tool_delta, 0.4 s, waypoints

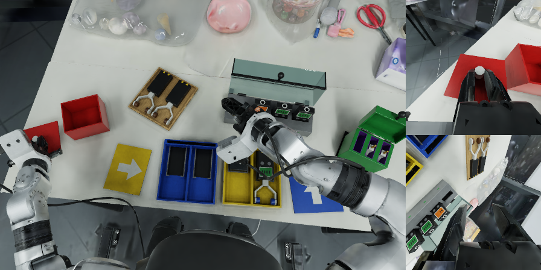R 61 517 251, -43 58 69, -59 -76 27, 45. L -422 641 222, -41 50 77, 88 -1 47, 16. Camera 692, 0 94 35, 100 0 0

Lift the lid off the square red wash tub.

R462534487479489530499 L470494515501500502485
